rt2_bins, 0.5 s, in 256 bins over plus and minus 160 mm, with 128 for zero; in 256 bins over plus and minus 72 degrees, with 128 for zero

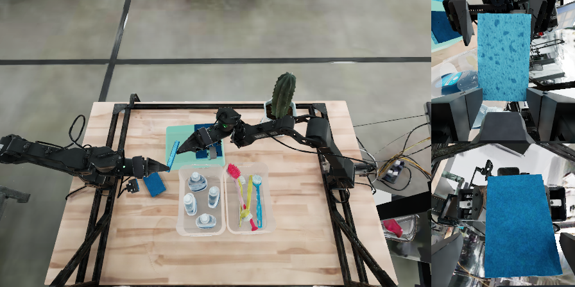R 55 138 217, -51 86 9, -28 -25 93, 79. L -9 179 217, 4 -97 -25, -29 -25 92, 52. Camera -255 13 928, 42 1 -91, 0 -100 -1

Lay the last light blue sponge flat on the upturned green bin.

0 126 131 127 128 129 129 107 128 122 123 128 129 129 107
